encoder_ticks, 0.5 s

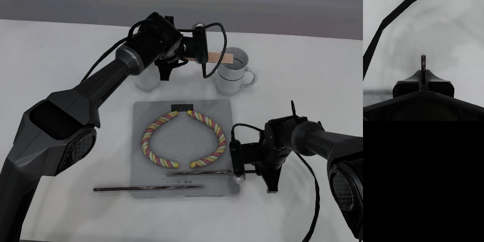R joints 14 118 -55 3 34 -81, 295 -190 43, 1 0 -100, -99 -12 -1, 6. L joints -32 143 -129 19 57 52, 539 56 152, 49 2 -87, 87 0 49, 25. Camera 1 -24 869, 44 4 -90, 9 -100 0
2212,3392,1425,2083,2433,1130,6,1684,3678,581,2267,2697,2638,25

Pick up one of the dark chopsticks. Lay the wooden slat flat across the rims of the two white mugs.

2212,3392,1425,2083,2433,1130,0,1683,3685,578,2270,2684,2634,0
